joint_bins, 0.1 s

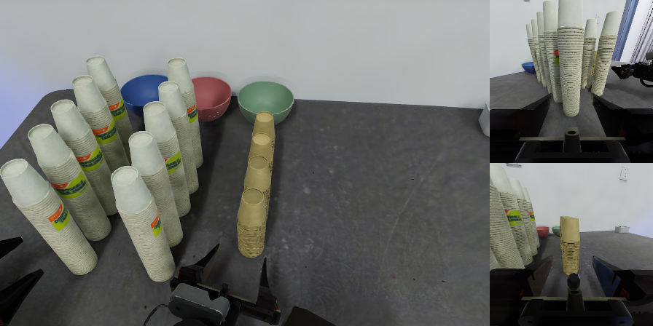R joints 63 131 53 77 75 1, 339 -14 93, 97 -22 -4, -22 -98 -1, 76. L joints 40 95 16 56 77 23, 298 328 102, 77 -63 -11, -63 -77 0, 76. Camera 72 -47 607, 68 7 -73, 10 -100 0

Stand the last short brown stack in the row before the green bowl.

done
